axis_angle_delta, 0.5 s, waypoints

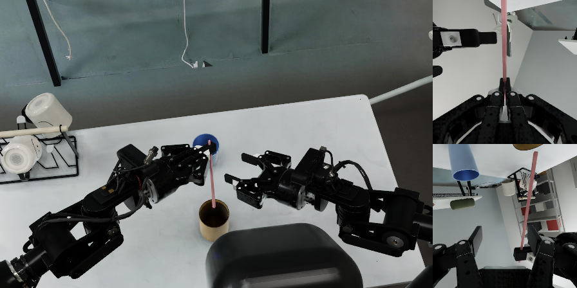R 394 -46 237, 59 76 -28, -72 65 24, 67. L 418 6 296, 52 -82 -25, 76 57 -31, 4. Camera -55 60 1231, 46 -6 -89, -14 -99 0

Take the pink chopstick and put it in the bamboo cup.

right position: 8.1 -0.6 -9.2; rotation: -0.94 -0.26 -0.23 15.0; gripper: 8.6
left position: -1.2 0.2 -7.0; rotation: -0.46 0.89 -0.03 1.0; gripper: 0.0
